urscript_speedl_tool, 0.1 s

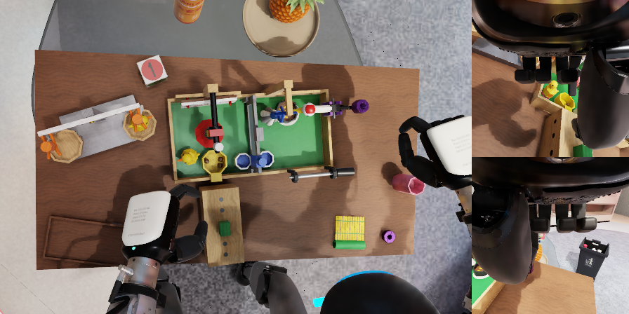R 451 710 10, -11 91 40, 22 41 -89, 0, tips -29 -91 197, -27 -105 209, -11 -72 124, 12 -75 124, 33 -86 130. L 68 741 -131, 68 72 12, -22 5 97, 44, tips 3 73 201, 4 134 209, 10 76 122, 32 81 120, 54 87 122. Camera 1016, 18 98 -5, 98 -18 0

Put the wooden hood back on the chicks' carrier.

speedl(in_tool([0.000, 0.000, 0.000, 0.00, 0.00, 0.00]), a=5) # right
rq_move(255) # right
set_thumb([0.000, 0.000, 0.000]) # right
set_index([0.000, 0.000, 0.000]) # right
set_middle([0.000, 0.000, 0.000]) # right
set_ring([0.000, 0.000, 0.000]) # right
set_little([0.000, 0.000, 0.000]) # right
speedl(in_tool([-0.006, -0.072, 0.030, 0.12, -0.06, 0.21]), a=5) # left
rq_move(126) # left
set_thumb([0.000, 0.000, 0.000]) # left
set_index([0.000, 0.000, 0.000]) # left
set_middle([0.000, 0.000, 0.000]) # left
set_ring([0.000, 0.000, 0.000]) # left
set_little([0.000, 0.000, 0.000]) # left
